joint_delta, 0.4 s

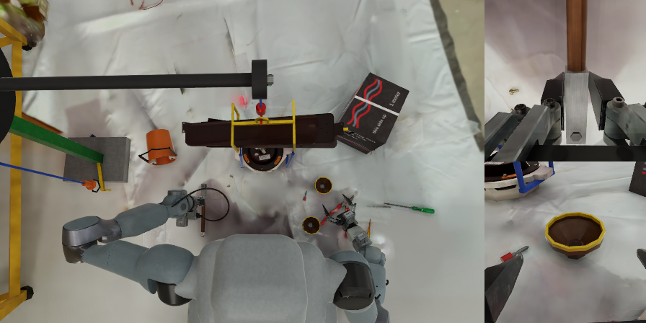R joints -96 71 41 63 15 39 -41, 244 -316 72, 83 41 -38, 45 -89 1, 101. L joints 31 -22 64 -102 81 -14 25, 243 275 69, 16 -18 -97, 7 98 -17, 20. Camera 127 -7 1591, 19 7 -98, 1 -100 -6

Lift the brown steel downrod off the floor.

L561556489501426654393480
